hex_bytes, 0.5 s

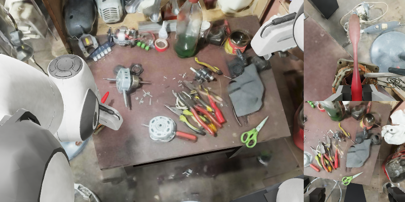R 303 514 366, 1 100 -1, 94 -1 34, 78. L -176 761 297, 0 100 0, -90 0 44, 12. Camera 819, 0 91 42, 100 0 0

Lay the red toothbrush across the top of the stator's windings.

8008008008008008000007FE8027F9800800800FFF
